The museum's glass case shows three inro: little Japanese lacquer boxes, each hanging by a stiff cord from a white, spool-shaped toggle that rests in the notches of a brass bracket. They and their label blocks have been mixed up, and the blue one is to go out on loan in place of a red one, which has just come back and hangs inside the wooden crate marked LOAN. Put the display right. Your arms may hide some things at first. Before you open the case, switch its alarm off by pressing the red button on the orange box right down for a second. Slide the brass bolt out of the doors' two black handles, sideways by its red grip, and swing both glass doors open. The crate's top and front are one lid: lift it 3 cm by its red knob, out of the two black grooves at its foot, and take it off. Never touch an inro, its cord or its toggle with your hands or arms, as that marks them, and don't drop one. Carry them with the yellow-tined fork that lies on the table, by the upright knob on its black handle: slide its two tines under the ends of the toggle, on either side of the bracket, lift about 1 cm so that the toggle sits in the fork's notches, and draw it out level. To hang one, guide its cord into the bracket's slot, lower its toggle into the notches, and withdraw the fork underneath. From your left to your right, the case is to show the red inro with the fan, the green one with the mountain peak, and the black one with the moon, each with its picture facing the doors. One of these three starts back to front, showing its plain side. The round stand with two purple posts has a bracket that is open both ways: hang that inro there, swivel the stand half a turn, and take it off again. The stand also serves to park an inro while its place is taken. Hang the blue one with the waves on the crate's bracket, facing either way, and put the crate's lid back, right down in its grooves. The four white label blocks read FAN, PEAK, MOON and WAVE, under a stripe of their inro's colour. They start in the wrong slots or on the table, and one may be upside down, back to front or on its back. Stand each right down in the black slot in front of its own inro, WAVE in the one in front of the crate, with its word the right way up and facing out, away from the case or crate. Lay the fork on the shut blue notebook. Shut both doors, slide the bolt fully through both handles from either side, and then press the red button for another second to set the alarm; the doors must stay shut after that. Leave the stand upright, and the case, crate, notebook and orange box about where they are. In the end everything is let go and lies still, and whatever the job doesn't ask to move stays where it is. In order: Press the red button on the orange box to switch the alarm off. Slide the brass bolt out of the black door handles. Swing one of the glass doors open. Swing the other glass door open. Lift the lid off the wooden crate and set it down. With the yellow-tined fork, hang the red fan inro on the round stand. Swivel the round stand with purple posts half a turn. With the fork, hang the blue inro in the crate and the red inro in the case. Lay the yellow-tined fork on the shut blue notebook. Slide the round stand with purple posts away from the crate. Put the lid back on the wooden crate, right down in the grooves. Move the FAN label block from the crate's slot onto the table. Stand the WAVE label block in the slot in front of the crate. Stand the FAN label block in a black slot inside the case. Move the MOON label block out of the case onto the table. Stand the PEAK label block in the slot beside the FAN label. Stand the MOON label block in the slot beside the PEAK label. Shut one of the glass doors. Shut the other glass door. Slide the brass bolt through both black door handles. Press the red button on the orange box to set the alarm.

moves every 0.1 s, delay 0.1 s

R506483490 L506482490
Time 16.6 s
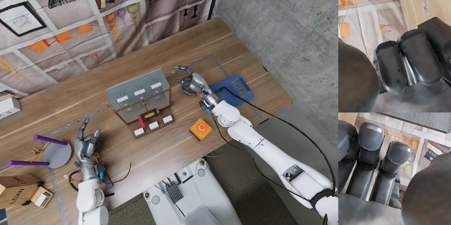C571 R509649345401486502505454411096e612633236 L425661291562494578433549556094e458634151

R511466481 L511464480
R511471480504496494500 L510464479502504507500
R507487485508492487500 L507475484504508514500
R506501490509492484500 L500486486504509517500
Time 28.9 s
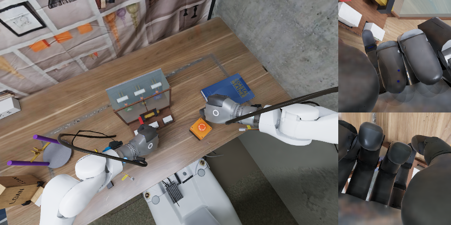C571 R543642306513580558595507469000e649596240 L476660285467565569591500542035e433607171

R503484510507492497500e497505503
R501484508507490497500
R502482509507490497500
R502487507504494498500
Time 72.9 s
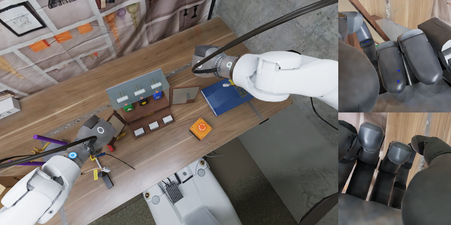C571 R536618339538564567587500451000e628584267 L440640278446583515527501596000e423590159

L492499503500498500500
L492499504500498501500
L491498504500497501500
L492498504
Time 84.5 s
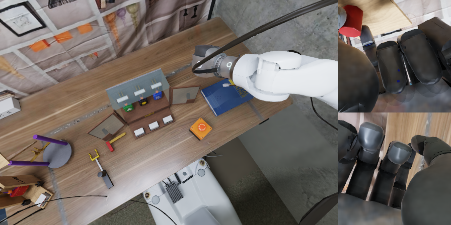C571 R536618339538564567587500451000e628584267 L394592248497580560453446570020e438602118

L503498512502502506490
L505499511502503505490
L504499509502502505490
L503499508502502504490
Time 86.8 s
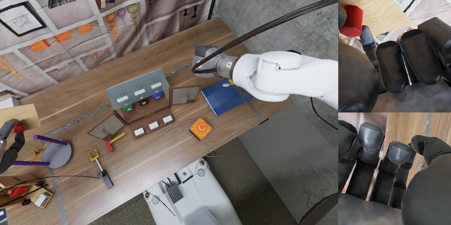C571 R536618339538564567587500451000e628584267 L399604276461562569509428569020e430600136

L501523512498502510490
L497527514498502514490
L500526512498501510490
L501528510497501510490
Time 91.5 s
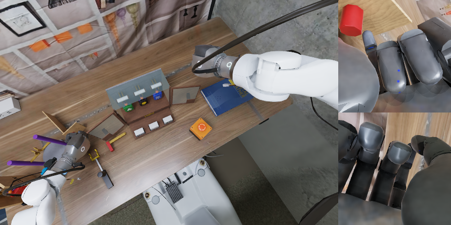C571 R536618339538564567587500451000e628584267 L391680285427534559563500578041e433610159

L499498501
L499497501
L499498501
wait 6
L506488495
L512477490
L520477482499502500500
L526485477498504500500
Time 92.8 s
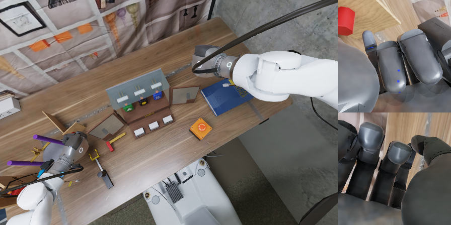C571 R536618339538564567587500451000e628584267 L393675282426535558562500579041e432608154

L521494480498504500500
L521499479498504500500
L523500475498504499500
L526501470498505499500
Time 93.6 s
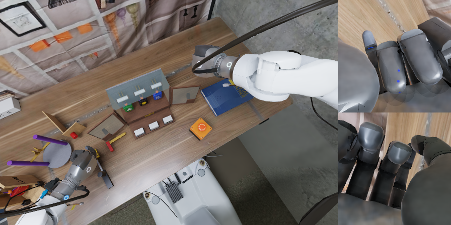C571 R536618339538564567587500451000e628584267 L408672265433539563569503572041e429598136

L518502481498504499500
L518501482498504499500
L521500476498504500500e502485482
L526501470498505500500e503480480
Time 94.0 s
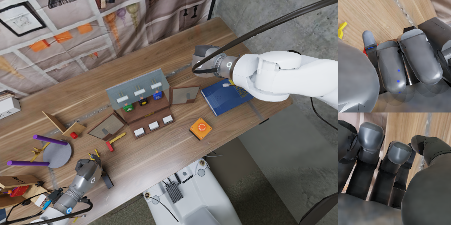C571 R536618339538564567587500451000e628584267 L415672256436541565573504569041e429591130

L518502481499503499500
L517500482498504500500
L521500477498505499500
L524501473497505499500
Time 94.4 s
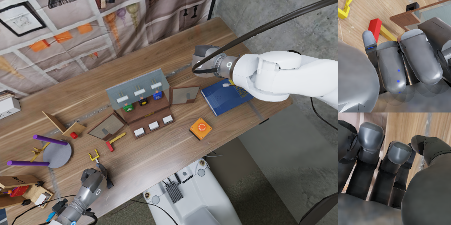C571 R536618339538564567587500451000e628584267 L422672248440543567576506565041e430584124

L518502480498503499500
L514498486499503500500e508502485
L512498487500503500500e510509482
L513499486499502499500
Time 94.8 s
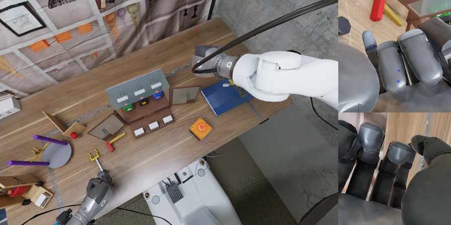C571 R536618339538564567587500451000e628584267 L428672240443545569579507561041e432581119

L510499489
L508498493500502500500e511516485
L508500493e512520485
L508499495500501499500
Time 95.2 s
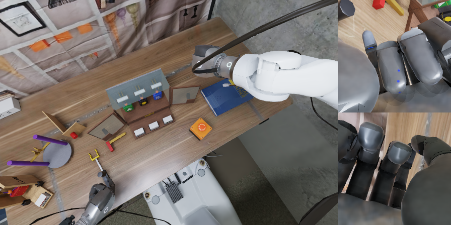C571 R536618339538564567587500451000e628584267 L431673235445547569580507559041e436586113

L507497496
L506499494499502500500e509513491
L507501493e511516490
L504498498
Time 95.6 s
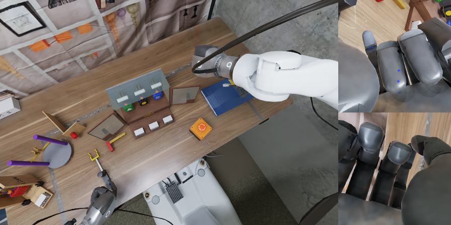C571 R536618339538564567587500451000e628584267 L433673233446548569581507558041e439590110

L502497501
hold
hold
hold
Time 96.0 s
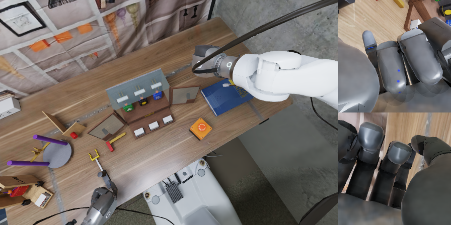C571 R536618339538564567587500451000e628584267 L434672233446547570581507558041e440592109

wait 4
L494509509
L489517516
L488515514
L490513511e501520511
L491511511e504523509
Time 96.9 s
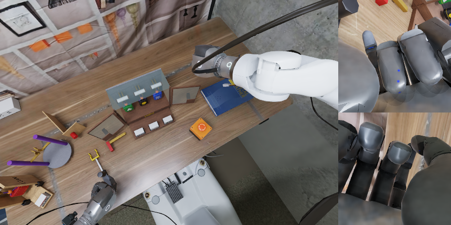C571 R536618339538564567587500451000e628584267 L431677237447547570582507557041e437594114

L492510512
L494505507
L495505505
L495505505
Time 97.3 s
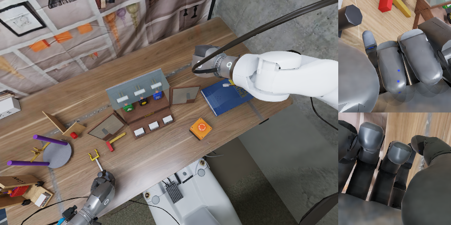C571 R536618339538564567587500451000e628584267 L429680241447547570582507557041e438600117

L494505506
L495505505
L496504504
L498504502500500500491
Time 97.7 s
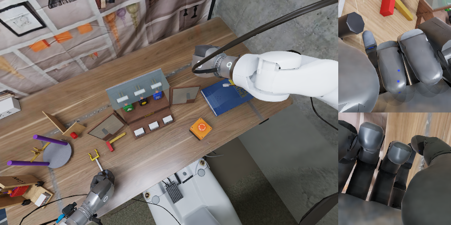C571 R536618339538564567587500451000e628584267 L427681243447547570582507557041e438602119

L499504500500500500491e503506500
L500504499500500500486
L500503500500500500491
L499502499500499500473
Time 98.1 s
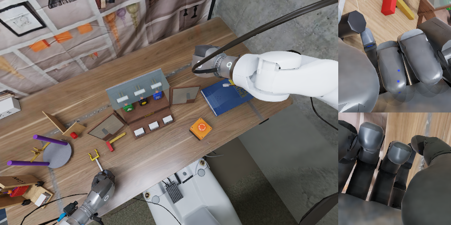C571 R536618339538564567587500451000e628584267 L427682243447547571582507557026e439604120

L499502499500499500477
L499501499500500500483
L499501500500500500483
L499501500500500500483
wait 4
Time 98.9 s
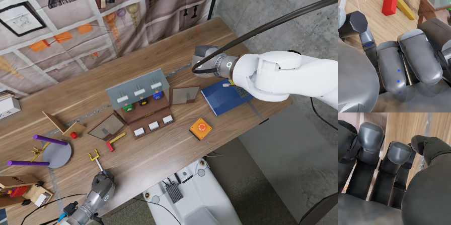C571 R536618339538564567587500451000e628584267 L427683244447547571582507557020e439604119

L499486499
L499471499
L486463490501495501490
L472464481501491501490
L468474474500490501490
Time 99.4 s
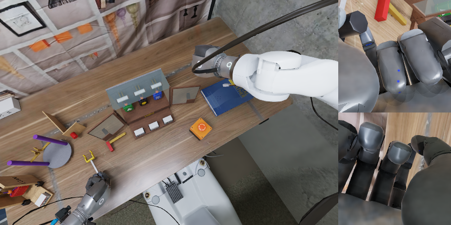C571 R536618339538564567587500451000e628584267 L424674240444548568579507561020e438599116

L470477477501491501490
L473479479501491501490
L482485486501494500490
L482483487501494500490
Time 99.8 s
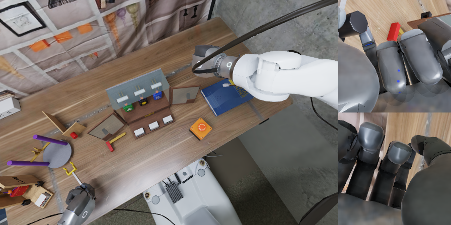C571 R536618339538564567587500451000e628584267 L413667230436548560571508570020e442596108

L479482483501492500490
L474480480501491501490
L482484487501494501490
L481484487501494500490
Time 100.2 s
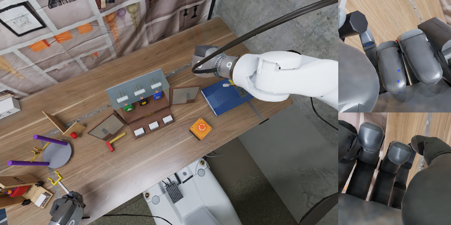C571 R536618339538564567587500451000e628584267 L405662223430548553563508577020e446596103

L479483483501493500490
L473481479501491501490
L482485486501494500490
L482484487501494500490
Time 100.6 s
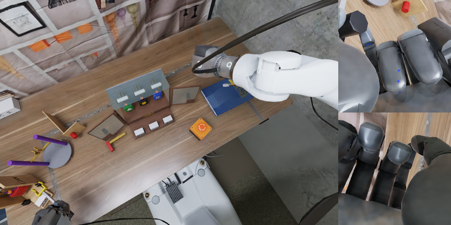C571 R536618339538564567587500451000e628584267 L397657216425547546555508583020e448596099

L480484485501493500490
L478484484501493501490
L483486487501494501490
L488490491500496500490
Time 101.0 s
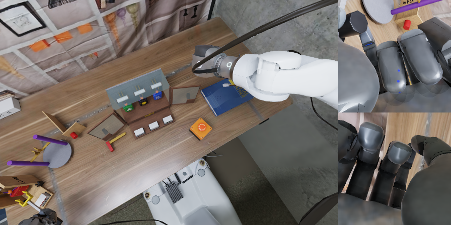C571 R536618339538564567587500451000e628584267 L390653210421547540548507587020e450596098

L489493498
L489495503
L490495505
L492496505
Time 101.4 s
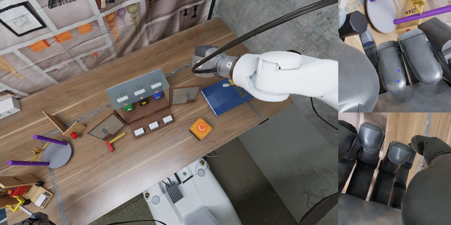C571 R536618339538564567587500451000e628584267 L385651209420548537546508589020e449595098

L493496505
L493496505
L493497505501499500490
L494497505
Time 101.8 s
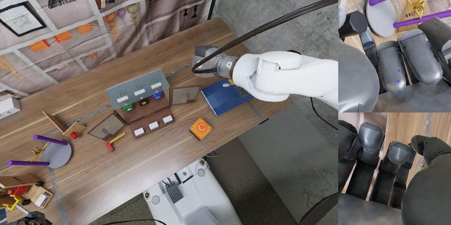C571 R536618339538564567587500451000e628584267 L382651210420548537545508589020e447594100

L497496504
L499496503
L500496503
L500497502
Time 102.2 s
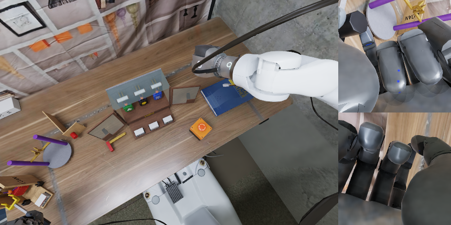C571 R536618339538564567587500451000e628584267 L381651210420548536545508589020e447594101

L500497502
L500497502
L500498501
L500498501
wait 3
L495499504500501500490
L491499507501502499490
L486500508
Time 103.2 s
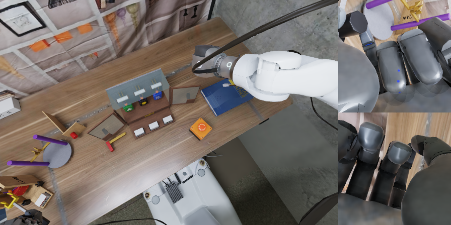C571 R536618339538564567587500451000e628584267 L380650212420547538546507589020e446594102

L485503506
L485503506
L485502506
L491502503
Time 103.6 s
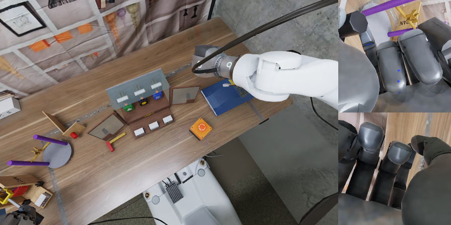C571 R536618339538564567587500451000e628584267 L374649215421547539547506588020e442592106

L495499501
L498496500
L499492500
L499490500
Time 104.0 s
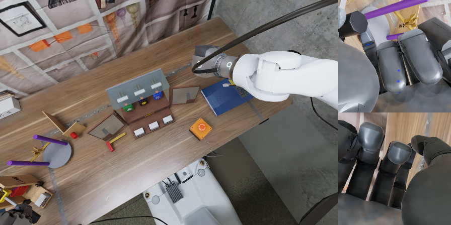C571 R536618339538564567587500451000e628584267 L372648216421548538546506588020e440591108

L500489500
L500489500
L500493500
L500497500
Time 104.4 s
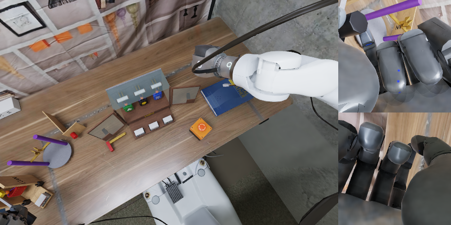C571 R536618339538564567587500451000e628584267 L372644216421548538546506589020e440590108

hold
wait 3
L507501497
L512501494
L515501491
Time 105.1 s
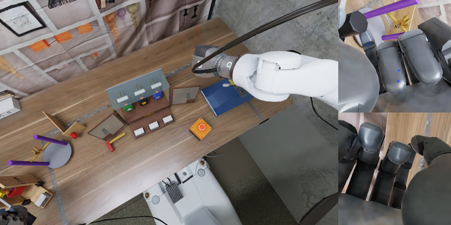C571 R536618339538564567587500451000e628584267 L374644215421548539547506588020e441590107

L515501491499499500490
L522500487
L529500484
L531496499
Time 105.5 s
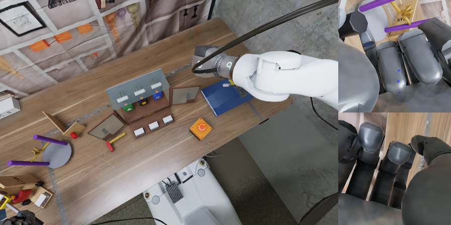C571 R536618339538564567587500451000e628584267 L381644211421548537546506589020e445593102

L529490515
L522489519
L520494522500502501490
L521499526500503500490
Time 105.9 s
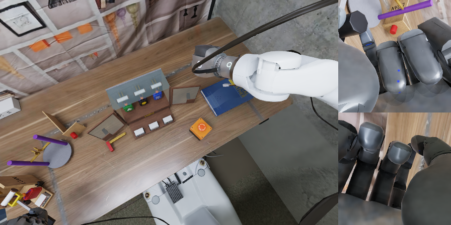C571 R536618339538564567587500451000e628584267 L391641215421548537546506589020e447595101

L522499528500503500490
L519503528500503500490
L518506530500504501490
L517507529500504500490e486491515
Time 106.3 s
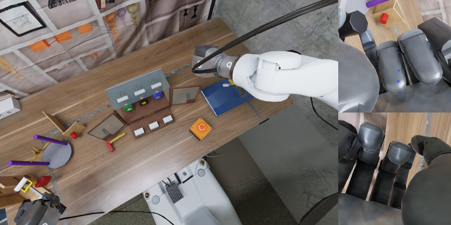C571 R536618339538564567587500451000e628584267 L399641226422548541549506587020e443594106

L515508528500505500490e486489516
L511509525500505500490
L508509521499504500490
L507508518499503500490
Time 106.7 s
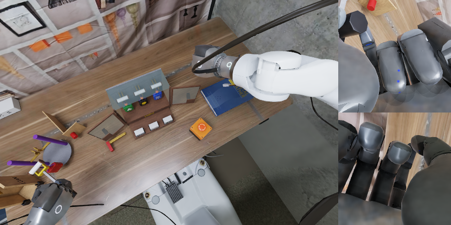C571 R536618339538564567587500451000e628584267 L405643237425548546555506583020e438591111

L503505511
L497504507e498508508
L492502506e498510508
L491500507
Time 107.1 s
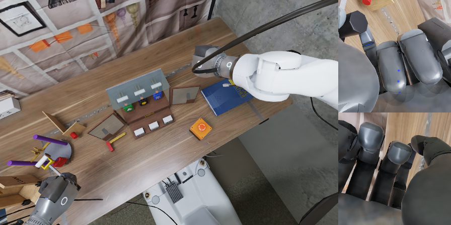C571 R536618339538564567587500451000e628584267 L406645241426548547557507582020e435590116

L492501506500501500490
L492502505
L491501505e499508506
L492501505e500512507
